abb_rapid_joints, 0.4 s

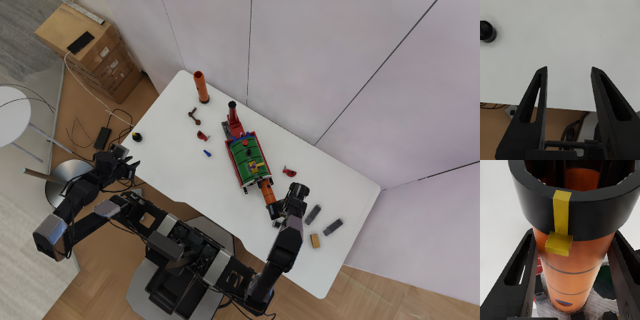R joints 9 129 -79 39 22 140, 350 -212 85, -3 36 -93, -75 60 26, 48. L joints 5 56 -44 35 -1 0, 184 343 270, 67 5 -74, 7 -100 -1, 34. Camera 165 -159 1323, 22 14 -97, 53 -85 0
T_ROB_R: MoveAbsJ [8.9,128.8,-79.4,39.4,21.7,140.4], vmax, fine, tool0;
T_ROB_R: g_MoveTo 47.9;
T_ROB_L: MoveAbsJ [5.1,56.0,-44.1,35.4,-0.7,0.2], vmax, fine, tool0;
T_ROB_L: g_MoveTo 34.4;

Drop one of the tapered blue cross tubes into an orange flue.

T_ROB_R: MoveAbsJ [10.2,130.3,-82.7,40.7,21.6,141.6], vmax, fine, tool0;
T_ROB_R: g_MoveTo 3.1;
T_ROB_L: g_MoveTo 35.6;
